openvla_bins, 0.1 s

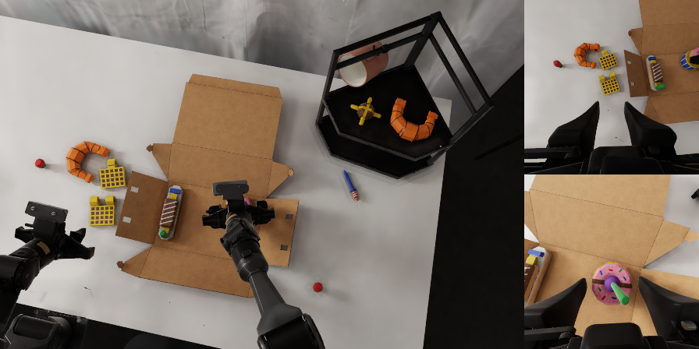R -56 80 1242, -5 -22 98, 99 -10 3, 86. L -414 123 1121, 14 -23 96, 96 26 -8, 43. Camera 1272, 0 -28 -96

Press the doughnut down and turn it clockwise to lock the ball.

128 128 128 128 128 128 223 128 128 128 128 128 128 109
